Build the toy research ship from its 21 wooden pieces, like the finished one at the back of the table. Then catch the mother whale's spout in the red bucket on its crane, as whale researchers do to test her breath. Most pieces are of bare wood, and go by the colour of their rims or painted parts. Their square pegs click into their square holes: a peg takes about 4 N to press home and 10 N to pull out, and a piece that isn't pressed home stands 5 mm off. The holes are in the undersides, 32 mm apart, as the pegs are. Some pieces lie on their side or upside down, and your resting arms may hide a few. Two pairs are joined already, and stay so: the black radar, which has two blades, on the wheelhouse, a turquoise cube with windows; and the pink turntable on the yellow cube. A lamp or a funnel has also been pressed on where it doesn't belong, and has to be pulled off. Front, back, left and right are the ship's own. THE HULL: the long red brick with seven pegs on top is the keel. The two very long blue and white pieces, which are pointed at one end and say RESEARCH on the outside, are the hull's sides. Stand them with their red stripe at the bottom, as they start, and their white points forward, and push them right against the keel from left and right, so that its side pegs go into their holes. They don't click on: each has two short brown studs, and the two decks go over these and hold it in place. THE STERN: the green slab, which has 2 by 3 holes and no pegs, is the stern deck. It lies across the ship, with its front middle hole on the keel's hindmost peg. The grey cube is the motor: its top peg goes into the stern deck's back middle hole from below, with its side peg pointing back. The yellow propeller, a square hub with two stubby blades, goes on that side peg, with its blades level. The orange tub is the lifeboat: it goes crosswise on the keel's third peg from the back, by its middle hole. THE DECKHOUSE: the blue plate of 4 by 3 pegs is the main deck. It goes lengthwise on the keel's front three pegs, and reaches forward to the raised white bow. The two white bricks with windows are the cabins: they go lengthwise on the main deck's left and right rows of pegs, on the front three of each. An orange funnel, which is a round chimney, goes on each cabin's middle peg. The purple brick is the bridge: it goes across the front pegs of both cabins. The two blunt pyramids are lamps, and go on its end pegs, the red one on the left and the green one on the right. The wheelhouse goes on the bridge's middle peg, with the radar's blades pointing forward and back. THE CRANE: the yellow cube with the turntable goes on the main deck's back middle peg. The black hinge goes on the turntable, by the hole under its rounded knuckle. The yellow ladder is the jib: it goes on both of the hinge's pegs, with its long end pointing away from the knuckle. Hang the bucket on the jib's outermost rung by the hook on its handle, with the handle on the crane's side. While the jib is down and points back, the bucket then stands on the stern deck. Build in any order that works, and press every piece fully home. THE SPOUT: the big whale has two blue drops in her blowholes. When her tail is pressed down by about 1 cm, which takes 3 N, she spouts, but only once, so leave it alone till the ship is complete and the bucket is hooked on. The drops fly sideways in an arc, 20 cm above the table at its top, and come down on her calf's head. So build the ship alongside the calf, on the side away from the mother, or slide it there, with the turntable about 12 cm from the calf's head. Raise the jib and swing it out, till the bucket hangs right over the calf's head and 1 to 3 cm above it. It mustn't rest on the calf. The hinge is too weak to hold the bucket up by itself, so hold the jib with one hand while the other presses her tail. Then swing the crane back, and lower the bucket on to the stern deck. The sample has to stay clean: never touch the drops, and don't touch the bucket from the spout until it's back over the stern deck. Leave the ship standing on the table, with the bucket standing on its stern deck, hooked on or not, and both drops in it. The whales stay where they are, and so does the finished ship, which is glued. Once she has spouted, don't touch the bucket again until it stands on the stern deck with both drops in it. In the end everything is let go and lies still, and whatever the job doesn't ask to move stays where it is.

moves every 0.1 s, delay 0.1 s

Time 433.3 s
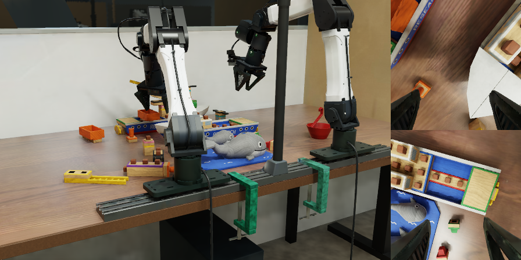C514 R541549600470594517566508575057 L468564588503597525592507461076

R452509488502481503500 L482498504504488499500
R452509486502481503500 L482499505504488499500
R452510484502481503500 L481499504504488500500
R454510482502482503500 L482499504504488500500
